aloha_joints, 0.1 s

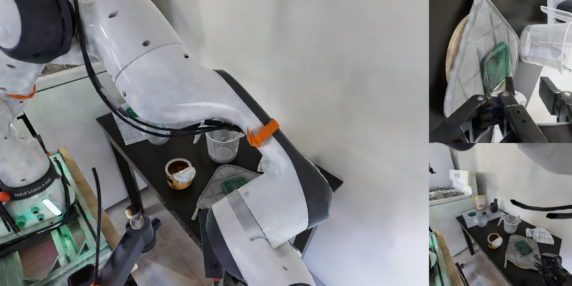R joints -39 44 -32 -97 60 82 -64, 378 -392 138, 43 73 -54, 28 46 84, 28. Camera 86 -670 691, 47 59 -66, 78 -63 -1
[-0.686, 0.766, -0.561, -1.695, 1.050, 1.428, -1.120, 0.34]

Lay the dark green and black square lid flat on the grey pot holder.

[-0.690, 0.777, -0.558, -1.685, 1.050, 1.427, -1.119, 0.34]
